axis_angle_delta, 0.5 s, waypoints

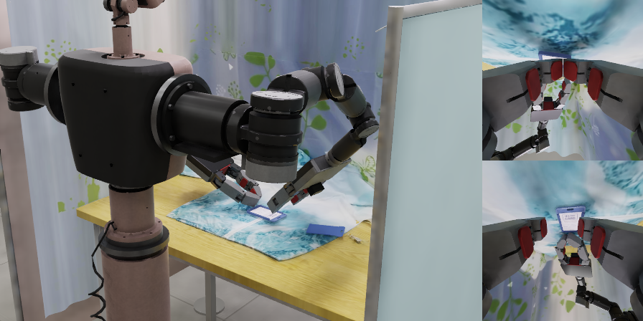R 521 -64 51, 15 69 -71, -98 20 -1, 70. L 526 28 29, 15 -85 -51, 98 17 0, 3. Camera -843 -989 752, 74 59 -33, 62 -78 0

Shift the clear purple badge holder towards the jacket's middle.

right position: 0.0 0.0 0.0; gripper: 7.2
left position: 0.0 0.0 0.0; gripper: 0.3
